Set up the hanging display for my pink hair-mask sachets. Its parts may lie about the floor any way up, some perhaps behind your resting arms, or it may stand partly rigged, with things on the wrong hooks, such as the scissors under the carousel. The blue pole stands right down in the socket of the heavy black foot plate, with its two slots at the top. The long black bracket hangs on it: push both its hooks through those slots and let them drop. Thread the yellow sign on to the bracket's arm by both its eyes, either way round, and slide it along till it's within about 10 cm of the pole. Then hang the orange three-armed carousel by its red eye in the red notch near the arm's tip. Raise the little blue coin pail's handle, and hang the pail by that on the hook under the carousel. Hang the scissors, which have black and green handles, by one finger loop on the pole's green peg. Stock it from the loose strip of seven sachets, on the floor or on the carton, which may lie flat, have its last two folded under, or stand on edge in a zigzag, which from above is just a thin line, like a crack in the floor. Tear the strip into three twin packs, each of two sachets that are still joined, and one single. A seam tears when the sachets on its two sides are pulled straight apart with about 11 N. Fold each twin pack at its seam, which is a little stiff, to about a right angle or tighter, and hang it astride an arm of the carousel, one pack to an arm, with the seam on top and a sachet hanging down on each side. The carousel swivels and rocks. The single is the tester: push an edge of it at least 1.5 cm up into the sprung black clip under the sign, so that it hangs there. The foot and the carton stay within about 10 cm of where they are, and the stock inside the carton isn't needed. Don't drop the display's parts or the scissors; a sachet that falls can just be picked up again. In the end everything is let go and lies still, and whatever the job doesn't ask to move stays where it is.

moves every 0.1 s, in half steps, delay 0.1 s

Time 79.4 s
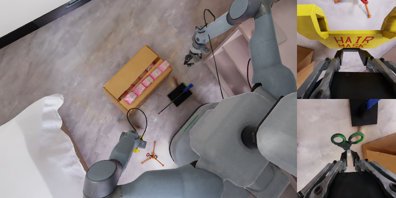C583 R571791360485595472424471441014e603634360 L471779207491597477474476407044e464620196

R479492444486482502490 L542498567503522484490
R478492442483482503490 L539498566503522484490
R477494444483482503490 L539498566502522486490
R478496446486482502490 L536496567502522486490
R473494444485482504490 L537496569503522484490
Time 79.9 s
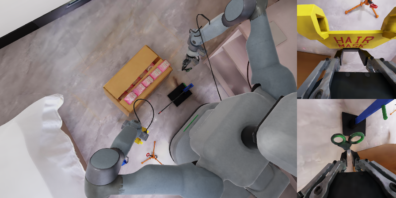C583 R566788346487590457435460435014e598636359 L481778222500598480454482413044e464620205

R473494444483482503490e451514487 L535496568502520486490
R474496446484482502490e444516484 L535496568502520486490
R476498450486482502490 L539496570503520484490e503512532
R479498453488484503490 L534496566504520486490e503514528
R485500469491490500490e463512485 L522496545501512492490
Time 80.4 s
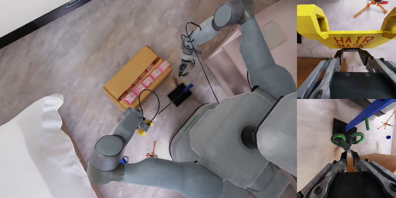C583 R559786332491582444448448432014e588639357 L490777238509598480437491423044e466622214

R484500473493492501490e459510484 L519496535501510492490
R488502477493490501490 L518496532501510492490
R489502475493490501490 L518496534501510492490
R489502480496492500490 L516498529501508494490
R490500482496494500490 L512498523502506496490
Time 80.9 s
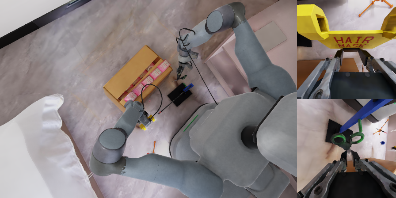C583 R555786326495578438454443432014e581642354 L494776247514597480429496429044e467623219

R492500483e472506485 L512498516502506496490
R493502486497496501490e470504484 L513498515500506496490
R497500488496494500490 L512498516500504496490
R498502490 L512498518502504496490
R496502489498496499490 L510498516502504496490
